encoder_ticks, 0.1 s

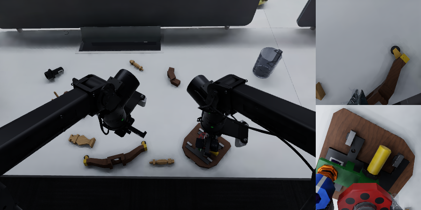R joints 33 102 78 -63 1 137, 290 -130 71, 0 0 -100, -96 28 0, 56. L joints -33 99 81 -62 -5 1, 309 124 104, 16 -2 -99, -53 -85 -7, 0. Camera 4 4 707, 54 2 -84, -1 -100 -3
2420,3212,2932,1334,2063,3611,56,1667,3176,2971,1346,1987,2055,0

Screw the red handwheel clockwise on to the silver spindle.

2422,3198,2968,1277,2061,3609,55,1667,3176,2971,1346,1987,2055,0
